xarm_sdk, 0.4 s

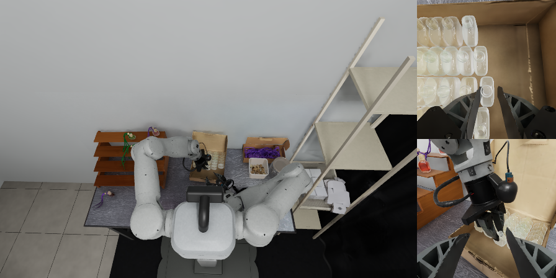R 323 -12 166, 81 47 -36, 50 -87 -1, 51. L 438 16 38, -1 -37 -93, -99 12 -4, 24. Camera -170 -35 1308, 54 3 -84, 3 -100 -2
right.set_servo_cartesian([322.6, -12.2, 166.3, -178.7, -68.7, 28.8])
right.set_gripper_position(523)
left.set_servo_cartesian([437.6, 15.7, 37.9, -177.7, -21.4, -97.6])
left.set_gripper_position(251)

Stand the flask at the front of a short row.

right.set_servo_cartesian([322.6, -12.2, 166.3, -178.7, -68.8, 28.7])
right.set_gripper_position(539)
left.set_servo_cartesian([437.0, 15.9, 53.4, -177.8, -21.5, -97.4])
left.set_gripper_position(248)
